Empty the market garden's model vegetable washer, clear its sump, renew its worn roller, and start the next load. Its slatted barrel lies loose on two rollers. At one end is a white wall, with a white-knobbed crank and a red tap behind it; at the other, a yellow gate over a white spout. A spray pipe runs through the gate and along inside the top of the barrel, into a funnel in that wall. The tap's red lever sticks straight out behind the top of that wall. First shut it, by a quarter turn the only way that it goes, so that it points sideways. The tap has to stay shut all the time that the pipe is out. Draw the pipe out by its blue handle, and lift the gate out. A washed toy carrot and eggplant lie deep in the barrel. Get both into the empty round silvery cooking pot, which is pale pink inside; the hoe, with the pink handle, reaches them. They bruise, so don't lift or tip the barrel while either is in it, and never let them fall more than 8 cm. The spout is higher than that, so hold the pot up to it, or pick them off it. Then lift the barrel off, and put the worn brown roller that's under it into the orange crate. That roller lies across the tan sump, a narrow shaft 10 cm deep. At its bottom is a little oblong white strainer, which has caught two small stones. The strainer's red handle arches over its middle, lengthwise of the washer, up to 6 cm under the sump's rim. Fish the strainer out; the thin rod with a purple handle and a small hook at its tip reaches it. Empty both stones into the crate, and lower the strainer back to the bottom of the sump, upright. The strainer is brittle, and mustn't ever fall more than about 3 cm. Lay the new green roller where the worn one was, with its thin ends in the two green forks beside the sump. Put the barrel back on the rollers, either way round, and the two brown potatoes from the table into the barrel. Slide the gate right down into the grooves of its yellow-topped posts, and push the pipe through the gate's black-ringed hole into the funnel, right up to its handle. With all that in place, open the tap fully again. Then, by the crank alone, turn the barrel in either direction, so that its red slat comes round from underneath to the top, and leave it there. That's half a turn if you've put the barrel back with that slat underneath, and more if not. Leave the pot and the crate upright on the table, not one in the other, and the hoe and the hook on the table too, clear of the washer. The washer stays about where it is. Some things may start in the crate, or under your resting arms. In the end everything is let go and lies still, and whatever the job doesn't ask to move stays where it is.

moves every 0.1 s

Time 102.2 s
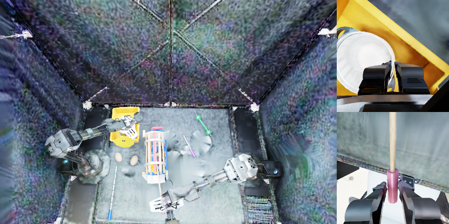C563 R495765253480596481596523515017 L439797363502597525435482574004

R500482495499500504490 L496505498
R499482495498500505490 L497504498
R499481495498499505490 L496505498
R500481495498499505490 L496505498
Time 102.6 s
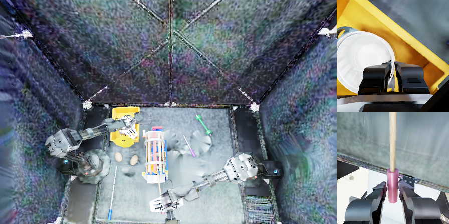C563 R494765253479596481596523514017 L439797363502597525435482574004

R501481495499499504490 L496505498
R501482495499499504490 L496505498
R501481495498499504490 L497493499
R500481494498499504490 L497481500
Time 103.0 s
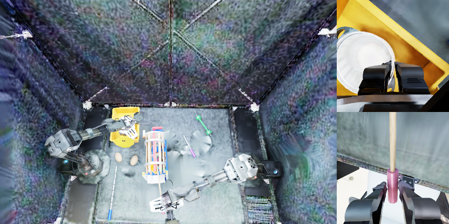C563 R495765253480596482596523515017 L438796362501597524435482573004

R500481494498499504490 L497465502
R500481495499499505490 L502453505
R499481495499499505490 L503445506
R500481495498499504490 L502443506
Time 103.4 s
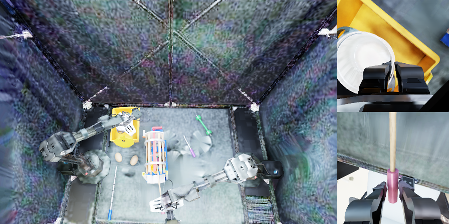C563 R495765253480596482596523515017 L438782363499597523434482573004

R500481494498499504490 L501445498501504498497
R500481494498500504490 L500448490501508499497
R500481495499499505490 L501457478501515499497
R499481495499499505490 L501465468501520499497
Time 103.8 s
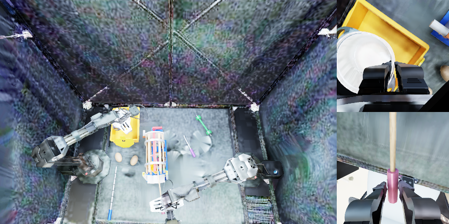C563 R495765253480596482596523515017 L436766359502597524442482580004

R500481495498499505490 L502474461501523499497
R500481494498499504490 L501480460501523499497
R500481494498499504490 L498488458500524500497
R500481495498499504490 L497492458500524501497
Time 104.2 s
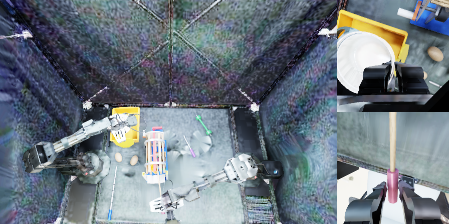C563 R495765253480596482596523515017 L436759346510597523466481592004

R500480495498499505490 L496496458499523501497
R499481495498500505490 L496499458499523501497
R500481495499499505490 L496502459499523501497
R500481495499499504490 L497504460500524501497
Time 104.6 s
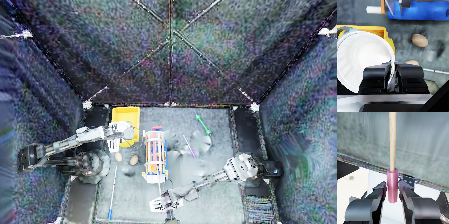C563 R494765253479596482596523515017 L435758334516597520491481598004

R501481495499499504490 L496507461500524501497
R500481494498499504490 L495509462500524501497
R499480494498499505490 L495510463499524502497
R499480494498499505490 L495511463499524502497
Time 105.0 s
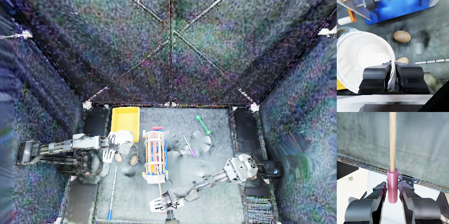C563 R495765253480596482596523515017 L433760321521597515519481596004

R499481494498499505490 L495513464500523502497
R500481495498499505490 L495514464500524501497
R500480495498499505490 L496515464500524501497
R500481495498499504490 L496516465500524501497
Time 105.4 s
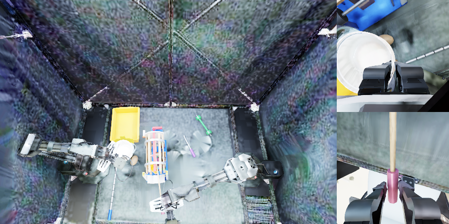C563 R494765253479596481596524515017 L432764310525597508544481588004

R501481495499499504490 L496516466500524501497
R501481495498499504490 L496517466500524502497
R500481495498499504490 L497518465500523502497
R500481495498499504490 L498518465500523501497
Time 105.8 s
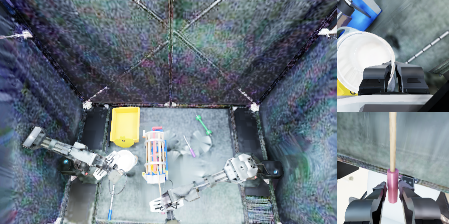C563 R495765253480596482596523515017 L432768299526596501566481573004

R500481495499499505490 L500519464500524502497
R499481495498500505490 L501519464500524502497
R500481495498500504490 L504519462500524502497
R501481494498499504490 L506520461501523502497
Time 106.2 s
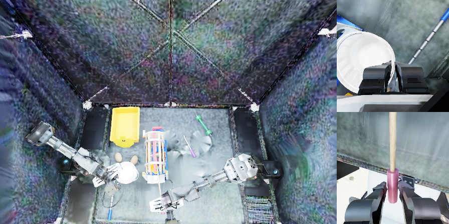C563 R494765253479596481596523515017 L433774287525597494584482552004

R501481495499499504490 L510520461501522502497
R500481495498499504490 L514519461500521501497
R500481495498499504490 L513513469500516501497
R500480495498499505490 L519509471499513500497
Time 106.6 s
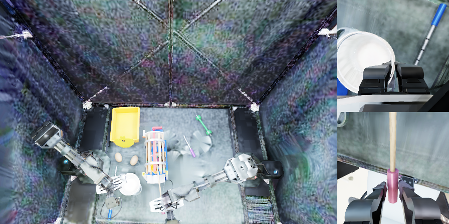C563 R495765253480596482596523515017 L438780277521597490593483532004

R499481495498500505490 L525508471500514500497
R499481495498500505490 L529508469499514499497
R500481495499499504490 L535504475499511499497
R500481495499499504490 L539501482499509499497
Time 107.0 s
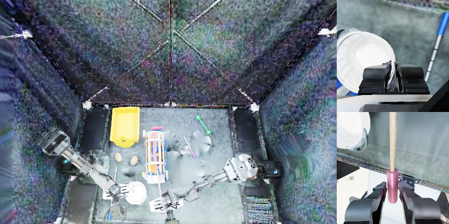C563 R495765253480596481596523515017 L447783268519597487597483517004

R501481495499499504490 L544498487499506499497
R500481495498499505490 L531498492499503499497
R500482494498499505490 L530497496
R500481495498500505490 L531497499
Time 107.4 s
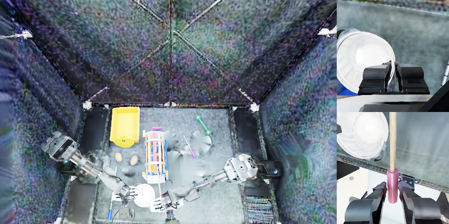C563 R494765253479596481596524515017 L459783267519597486598483512004

R501481495498499504490 L526497500
R501481495498499504490 L523497501
R501481495499499504490 L521497500
R501481495499499504490 L521498500
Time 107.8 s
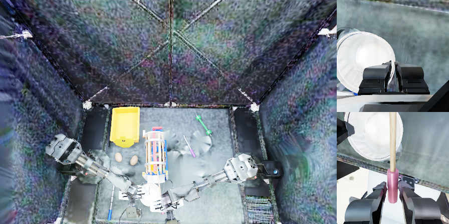C563 R494765253479596482596523515017 L466783268519597486598483513004

R501480495498499504490 L518497500
R500480494498499504490 L515497499
R500481494498500505490 L513496498
R499481494498500505490 L512497498
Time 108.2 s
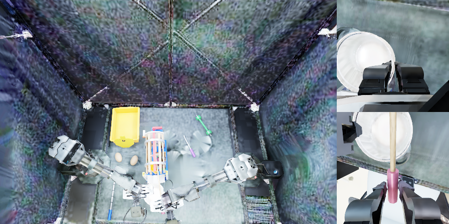C563 R494765253480596482596523515017 L471783268519597486598483513004

R500481494498499505490 L510497498
R501481495499499504490 L509497498
R501481495498499504490 L509496499
R501482495498499504490 L509497498
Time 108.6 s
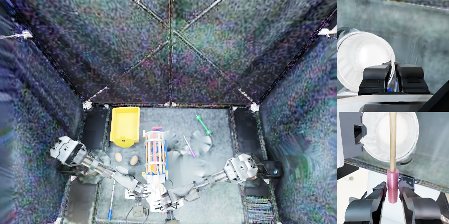C563 R494765253480596482596523515017 L473783269519597486598483513004

R500481495498499504490 L508497499
R500481495498500504490 L506497498
R500481495498500504490 L504497497
R500480494498499505490 L503497497
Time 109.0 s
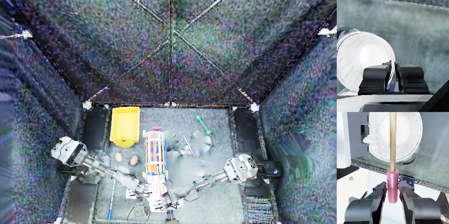C563 R494765253480596482596523515017 L474783269519597486598483513004

R500480495498499505490 L503496497
R500481495498499504490 L503496497
R501481495499499504490 L503496497
R501480495498499504490 L503496497
R500481495498500504490 L503496497
R500481495498500505490 L503497497
R500481495498499505490 L502497497
R500481495498499504490 L503497497
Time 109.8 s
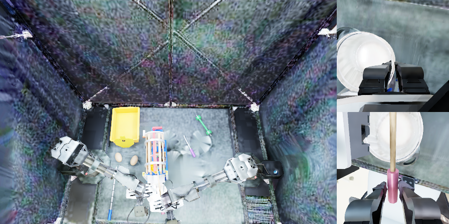C563 R494765253479596481596524515017 L474783269519597486598483513004

R501481495499499504490 L502497497
R501481495498500504490 L503497497
R500479494498500505490 L503496497
R500480494498499505490 L503496497
R500480494498499504490 L503496497
R500480495498499504490 L503496497
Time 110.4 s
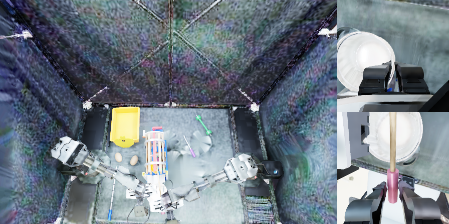C563 R495766253480596482596523515017 L474783269519597486598483513004

R500480495498499504490 L503496497
R499480494498500505490 L501498498
R499480494498500505490
R500480495498499505490
R500481495498499505490
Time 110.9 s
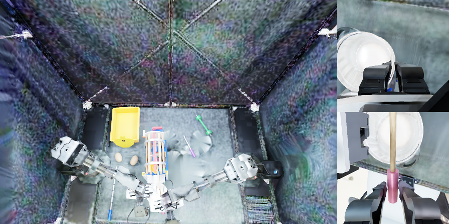C563 R495766253480596482596523515017 L475782268519597486598483513004

R500480495498499504490
R500480495498499504490
R500481495498500504490
R500481495498500505490
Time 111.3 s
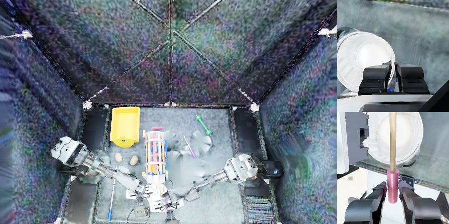C563 R495766253480596482596523515017 L475782268519597485598483513004

R500480495498499505490
R500480495498499504490
R501481495499499504490
R501480495498500504490
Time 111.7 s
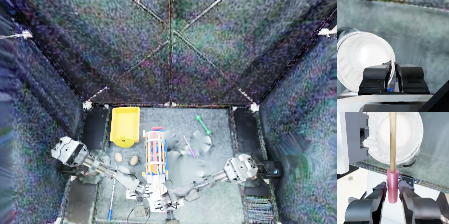C563 R495766253480596482596523515017 L475782268519597485598483513004

R500481495498500505490
R500481495498499505490
R500480495498499504490
R501480495499499504490
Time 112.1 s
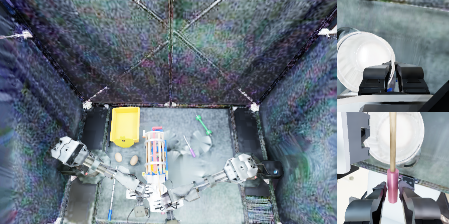C563 R495766253480596482596523515017 L475782268519597485598483513004

R500480495498500504490
R499480494498500505490
R499480494498500505490
R501480492498499505490
R502480489498498504490
R503480487498498504490
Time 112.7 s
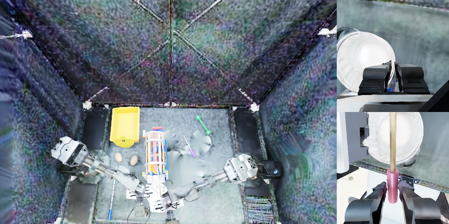C563 R495766252480596482596523515017 L475782268519597485598483513004

R504480485498498505490
R504480484498498505490
R504480484498498504490
R504481485498498504490
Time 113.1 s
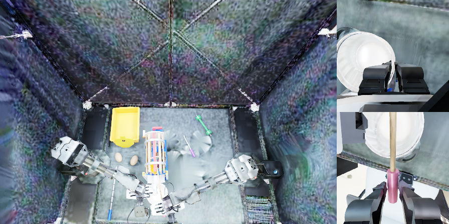C563 R496766249480596481596523517017 L475782268519597485598483513004

R504480486498498504490
R504480486498498505490
R504481486498498505490
R504481485498498504490
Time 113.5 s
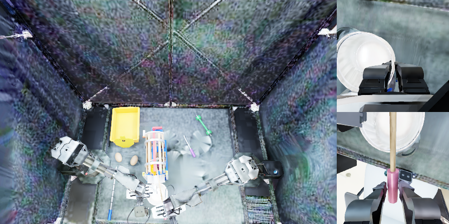C563 R497765247480596481595523519017 L475782268519597485598483513004

R504481486498499504490
R505481486498499504490
R505481485498498504490
R505481485498498504490
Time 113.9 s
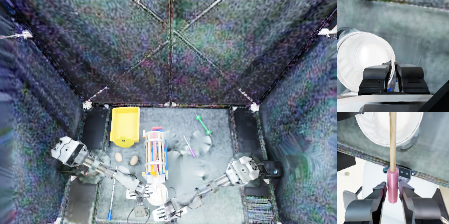C563 R499766244481596481595523520017 L475782268519597485598483513004

R504481486498498504490
R504481485498498504490
R504481486498498504490
R504480486497498504490
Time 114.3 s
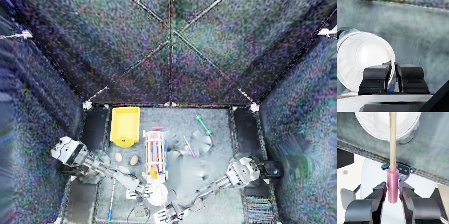C563 R500765242482596480595523522017 L475782268519597485598483513004

R505481485497498504490
R505481485497498505490
R505481484497498505490
R506481484498497504490
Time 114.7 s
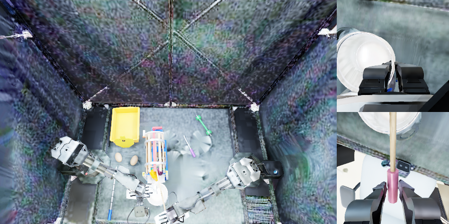C563 R501765239481596480594523523017 L475782268519597485598483513004

R507481486498498504490
R507481486498498504490
R506481486497498504490
R506481487497498504490
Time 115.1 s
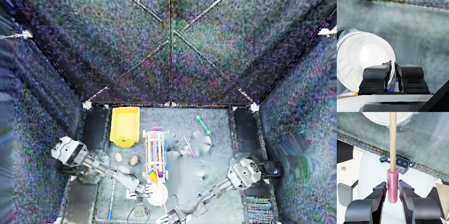C563 R503765236482596479594523525017 L475782268519597485598483513004

R506481487498498504490
R506480486498498504490
R507481485498497504490
R506481486497497504490
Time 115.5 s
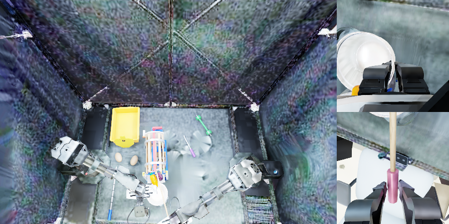C563 R504765234482596479593523527017 L475782268519597485598483513004

R506481487497498504490
R506480486497498504490
R507481485497497504490
R508481484497497504490
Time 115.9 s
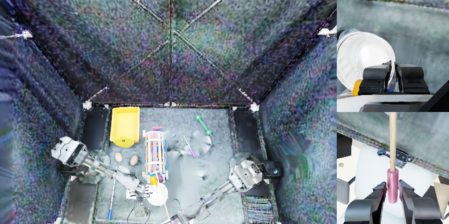C563 R505765231483596479593523529017 L475782268519597485598483513004

R507481485497497504490
R507481486497497503490
R507481487497497503490
R506481487497497504490
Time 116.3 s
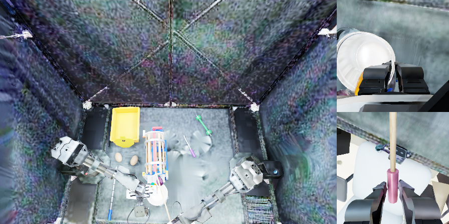C563 R507765229484596478592523531017 L475782268519597485598483513004

R506481486497497504490
R507481486497497504490
R507481486497497504490
R507481486497497504490
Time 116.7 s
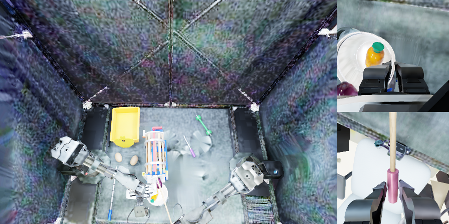C563 R509765226484596477592523533017 L475782268519597485598483513004

R507481487497497504490
R508481486497496504490
R507481487497496504490
R507480486497496504490
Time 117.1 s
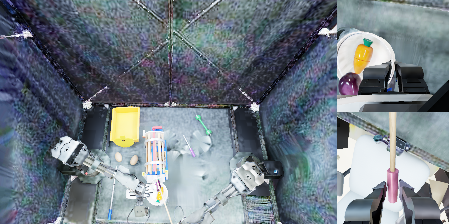C563 R510765224485596477591523535017 L475782268519597485598483513004

R507481488497497503490
R505481490497498504490
R503481492497498504490
R502481493497499504490
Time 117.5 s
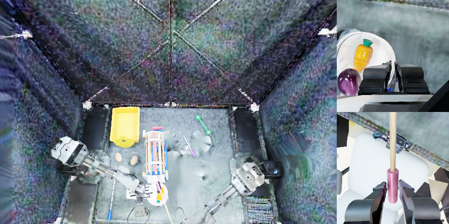C563 R511765223485596476590523536017 L475782268519597485598483513004

R502481493497499504490
R502481493497499504490
R502481493497499504490
R503480493497499504490
R503481494497499504490
R503481494497499504490
R502481494497499504490
R503481494497499503490
R503481494498498503490
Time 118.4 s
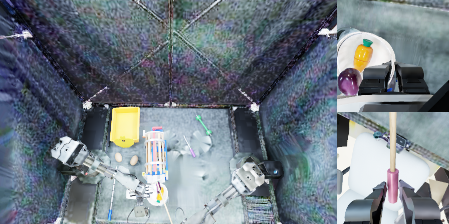C563 R511765222485596476590523536017 L475782268519597485598483513004

R503481494497499503490
R502480493497499504490
R501481493497499504490
R501480494497499504490
R501480494497499504490
R502480493497499504490
R501480494497499504490
R502481493497499504490
R501481494497499504490
R501480494497499504490
R501480494497499504490
R502480493497499504490
R501481494497499504490
R503481492497498504490
